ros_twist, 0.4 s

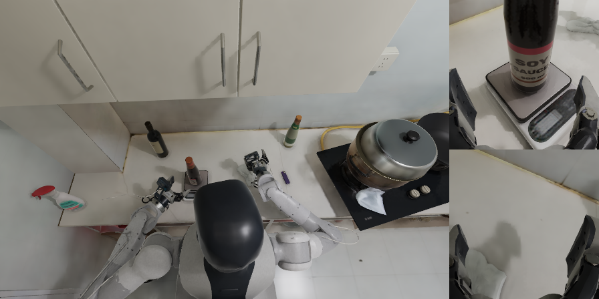R 503 -163 107, 94 21 -25, 28 -92 26, 103. L 346 210 129, 75 -64 -15, -65 -76 1, 103. Camera -102 -12 1220, 50 0 -86, -3 -100 -2

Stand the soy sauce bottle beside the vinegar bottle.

right_twist: {linear: {x: -0.107, y: 0.224, z: 0.012}, angular: {x: 0.13, y: -0.02, z: 0.88}}
right_gripper: {position: 0.104}
left_twist: {linear: {x: -0.045, y: 0.128, z: 0.037}, angular: {x: 0.00, y: 0.00, z: 0.00}}
left_gripper: {position: 0.104}
